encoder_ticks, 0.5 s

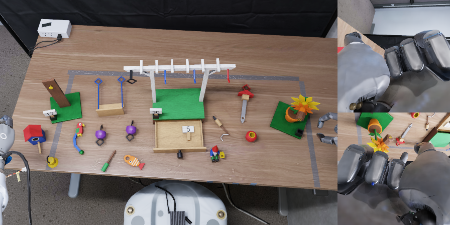R joints -132 -60 68 -111 15 15 27, 399 -424 280, 12 52 -85, -95 30 4, 20, tips -45 -151 233, -41 -176 233, -20 -146 137, 1 -146 132, 19 -154 122. L joints 128 48 -45 -123 87 13 -6, 369 618 210, 34 71 -61, 91 -9 41, 64, tips -42 133 235, -41 209 236, -8 146 136, 12 148 131, 31 153 121. Camera 26 25 1133, 43 2 -90, 5 -100 0
549,1368,2824,784,2216,2222,2354,20,-45,-151,233,-41,-176,233,-20,-146,137,1,-146,132,19,-154,122,3504,2594,1533,652,3039,2197,1975,64,-42,133,235,-41,209,236,-8,146,136,12,148,131,31,153,121

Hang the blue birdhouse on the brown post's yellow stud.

549,1368,2824,784,2216,2222,2354,22,-44,-152,233,-41,-176,233,-20,-146,137,1,-146,132,19,-154,122,3512,2588,1644,762,3281,2319,2121,67,-42,133,235,-41,209,236,-8,146,136,12,148,131,31,153,121
